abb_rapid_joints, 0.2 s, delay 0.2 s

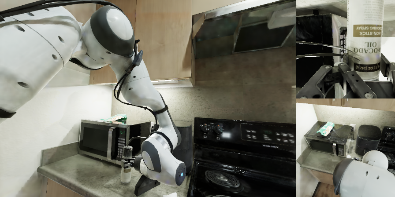R joints -10 29 -13 -129 94 96 -155, 555 38 113, 44 88 -19, -89 46 2, 53. Camera -25 -306 391, 92 38 8, 37 -93 4
MoveAbsJ [-9.7,29.2,-12.7,-129.1,94.2,96.2,-154.8], vmax, fine, tool0;
g_MoveTo 52.6;

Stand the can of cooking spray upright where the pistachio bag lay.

MoveAbsJ [-11.3,30.7,-11.4,-128.5,96.2,96.3,-156.8], vmax, fine, tool0;
g_MoveTo 12.1;
